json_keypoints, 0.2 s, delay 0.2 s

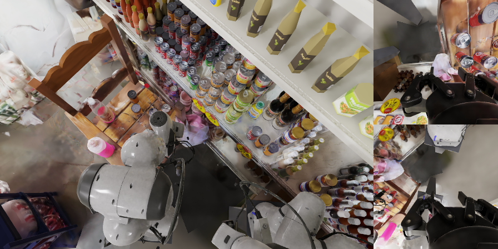R -68 -22 456, -2 9 -100, -98 -21 0, 72. L 357 240 181, 5 -6 -100, 75 67 -1, 72. Camera 72 133 1335, 30 2 -95, 8 -100 0
{"right": {"points": [-66.1, -32.2, 575.8, -23.5, -12.3, 456.2, -113.3, -31.5, 456.4]}, "left": {"points": [351.8, 247.4, 300.7, 391.8, 270.7, 180.8, 323.1, 209.3, 181.3]}}

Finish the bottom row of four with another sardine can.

{"right": {"points": [-65.9, -32.4, 575.7, -23.8, -12.4, 456.1, -113.3, -31.6, 456.4]}, "left": {"points": [347.4, 312.9, 289.5, 389.2, 337.8, 170.7, 327.7, 270.0, 170.1]}}
